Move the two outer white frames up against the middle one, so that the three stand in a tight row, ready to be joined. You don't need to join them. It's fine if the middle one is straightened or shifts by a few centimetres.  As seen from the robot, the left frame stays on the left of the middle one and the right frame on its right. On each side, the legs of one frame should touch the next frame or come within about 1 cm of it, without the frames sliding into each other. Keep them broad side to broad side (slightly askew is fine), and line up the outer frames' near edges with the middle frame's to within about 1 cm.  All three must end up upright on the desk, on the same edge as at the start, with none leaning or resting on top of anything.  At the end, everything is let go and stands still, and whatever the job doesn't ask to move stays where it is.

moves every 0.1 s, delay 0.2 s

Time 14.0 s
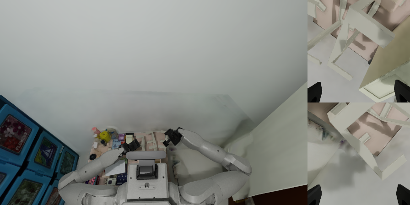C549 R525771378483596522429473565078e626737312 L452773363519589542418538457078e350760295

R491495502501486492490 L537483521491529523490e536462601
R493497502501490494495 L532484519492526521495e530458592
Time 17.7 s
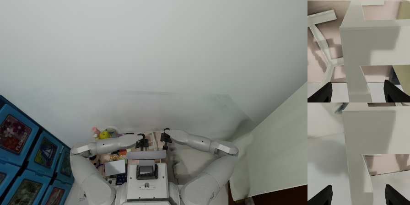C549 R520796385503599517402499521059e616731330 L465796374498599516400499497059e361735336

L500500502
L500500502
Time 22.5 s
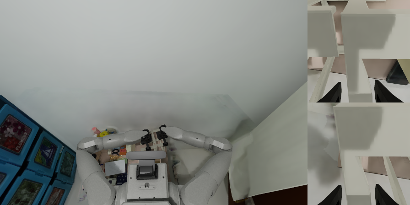C549 R509797393496598517403500476037e609730338 L472797383495599516403499476038e371733345

R503453495501499501530 L501453494501500500530
R507443491502500501530 L501444489502500500530
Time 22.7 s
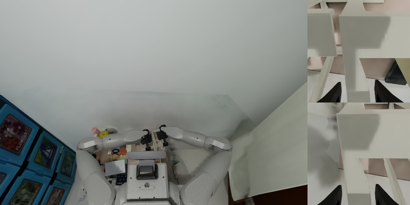C549 R509793392496599515403500476037e609728338 L472792382495599515403498477038e371732346

R514447483501500500539 L499449479501500499538
R517453479501500500525 L497455474501500499525e490462504
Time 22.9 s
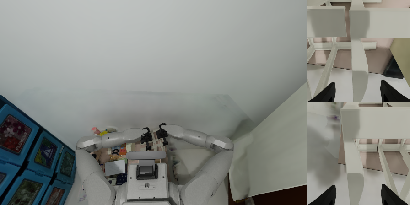C549 R509782390495599516403499475064e611724338 L473781380494599516403498477066e370728347

R511473487501500500512 L496475483500500500512e493469503
R506491497 L497487494e497480503
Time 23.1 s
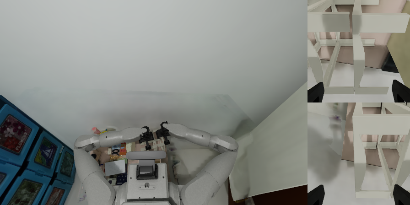C549 R512772385495599515403499475087e615719336 L473773375496599516403500477088e369723347

R501500502 L499493503
L499499502
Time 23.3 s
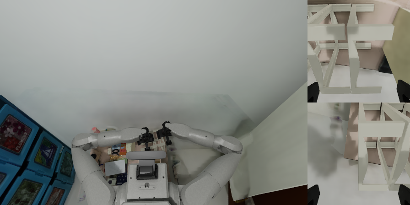C549 R514769385494598517403499475088e617717334 L472770372495599516403498477089e368719348

hold
hold
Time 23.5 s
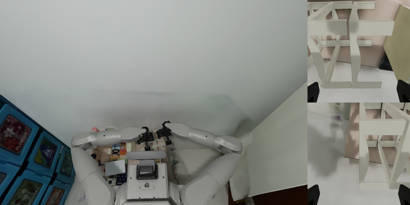C549 R513769385494598517403499475088e617717334 L473769373495599516403499477089e368718348

hold
hold
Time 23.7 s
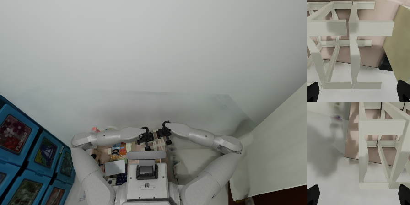C549 R513769385494598517403499475088e617717334 L472769373495599516403499477089e368718348

hold
hold
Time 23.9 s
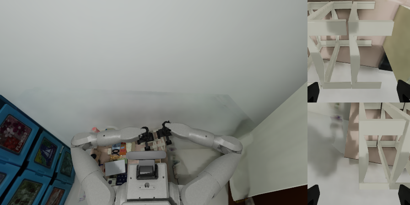C549 R513769385494598517403499475088e617717335 L472769373495599516403499477089e368718348

hold
hold
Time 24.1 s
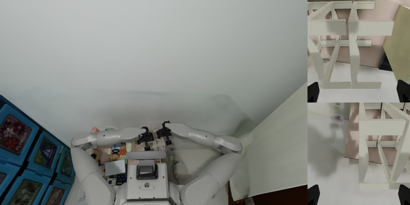C549 R513769385495598517403499475088e617717335 L472769373495599516403499477089e368718348

hold
hold
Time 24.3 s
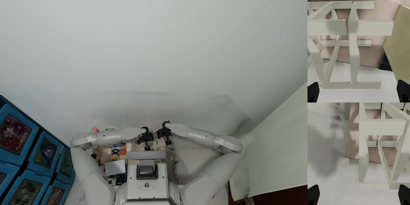C549 R513769385495598517403499475088e617717335 L472769373495599516403499477089e368718348

hold
hold
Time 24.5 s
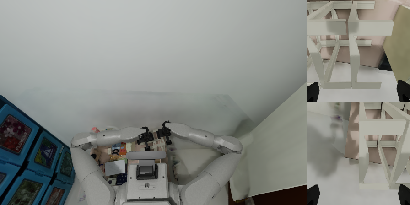C549 R513769385495598517403499475088e617717335 L472769373495599516403499477089e368718348

hold
hold
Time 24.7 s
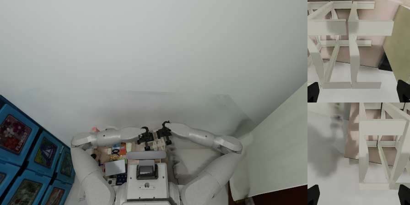C549 R513769385495598517403499475088e617717335 L472769373495599516403499477089e368718348

done
